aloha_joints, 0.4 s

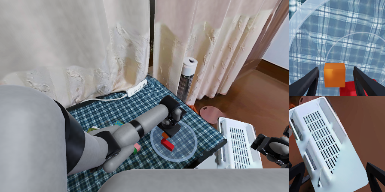R joints 34 -4 44 -141 23 71 11, 315 -445 107, 43 -45 -79, -72 -69 0, 89. L joints -16 1 -48 -82 10 78 -6, 447 -54 35, 10 -13 -99, -77 -64 0, 50. Torso joints 680. Base. Camera 65 60 681, 71 1 -71, 0 -100 -1
[-0.287, 0.021, -0.842, -1.423, 0.172, 1.358, -0.102, 0.55, 0.600, -0.068, 0.770, -2.467, 0.403, 1.233, 0.199, 0.99, 0.680, 0.000, 0.000, 0.000]

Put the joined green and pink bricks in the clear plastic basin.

[-0.211, 0.244, -0.807, -1.839, 0.257, 1.377, -0.054, 0.56, 0.600, -0.068, 0.770, -2.467, 0.403, 1.233, 0.199, 0.99, 0.680, 0.000, 0.000, 0.000]
